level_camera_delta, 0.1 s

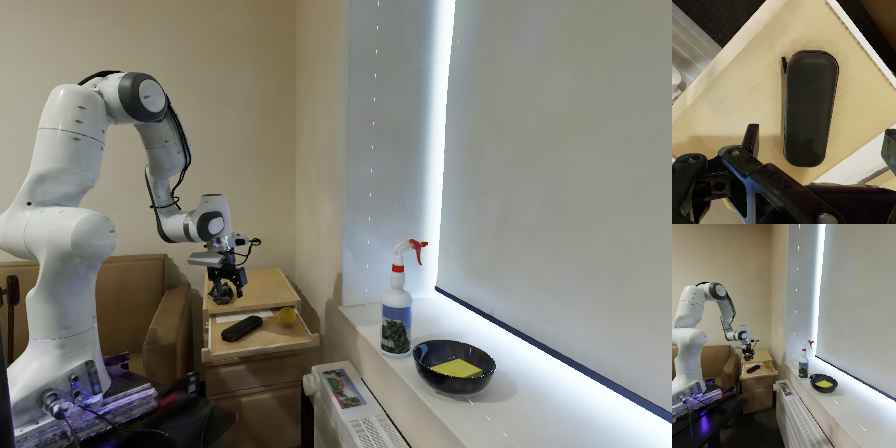R -355 398 1186, 8 99 15, -89 0 45, 87. Camera 479, 0 13 99, 100 -1 0

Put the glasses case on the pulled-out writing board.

R501503502500500500501
